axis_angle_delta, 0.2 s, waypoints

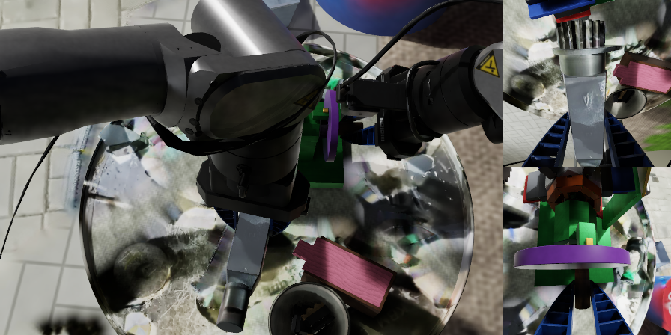R 515 -98 72, 18 53 -83, 98 1 22, 19. L 336 38 145, -21 0 -98, -17 -99 4, 41. Camera 126 34 797, 41 1 -91, 3 -100 0

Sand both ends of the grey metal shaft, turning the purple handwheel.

right position: 2.3 -0.1 2.4; rotation: 0.01 1.00 -0.08 0.6; gripper: 1.4
left position: 0.0 0.0 -0.1; rotation: 0.82 0.57 -0.01 0.8; gripper: 0.0
